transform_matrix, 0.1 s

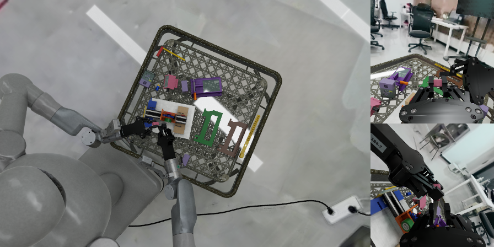R 428 -46 205, 50 85 -14, 61 -23 76, 18. L 413 -12 218, 86 -51 3, -51 -85 13, 14. Camera 414 -191 1491, 7 7 -99, 71 -70 0
right matrix: -0.613 0.611 0.501 0.428 0.465 -0.234 0.854 -0.046 0.639 0.756 -0.141 0.205; gripper: 0.018
left matrix: 0.044 -0.509 0.860 0.413 0.127 -0.851 -0.510 -0.012 0.991 0.132 0.027 0.218; gripper: 0.014

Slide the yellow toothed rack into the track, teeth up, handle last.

right matrix: -0.616 0.612 0.496 0.415 0.465 -0.227 0.856 -0.063 0.636 0.758 -0.145 0.207
left matrix: 0.113 -0.560 0.821 0.428 0.033 -0.823 -0.566 -0.010 0.993 0.091 -0.074 0.237; gripper: 0.000
